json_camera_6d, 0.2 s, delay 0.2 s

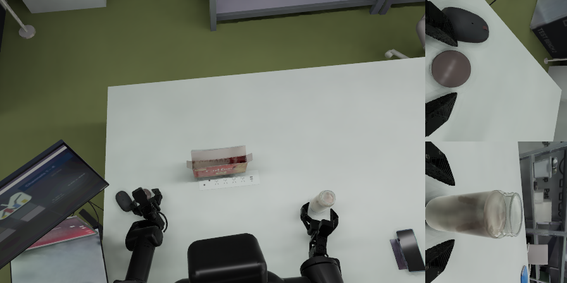R 481 275 1421, 28 -66 69, 96 26 -13, 95. L -324 250 1484, -37 -27 89, 84 -50 20, 85. Camera 1468, -2 -39 -92
{"right": {"position": [0.481, 0.275, 1.421], "rotation": [0.094, -0.701, -0.707, 0.956, 0.262, -0.133], "gripper": 0.095}, "left": {"position": [-0.324, 0.250, 1.484], "rotation": [-0.392, -0.823, -0.411, 0.841, -0.502, 0.203], "gripper": 0.085}}

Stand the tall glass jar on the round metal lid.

{"right": {"position": [0.488, 0.260, 1.428], "rotation": [0.092, -0.698, -0.710, 0.956, 0.261, -0.133], "gripper": 0.055}, "left": {"position": [-0.324, 0.250, 1.484], "rotation": [-0.392, -0.823, -0.412, 0.841, -0.502, 0.202], "gripper": 0.085}}
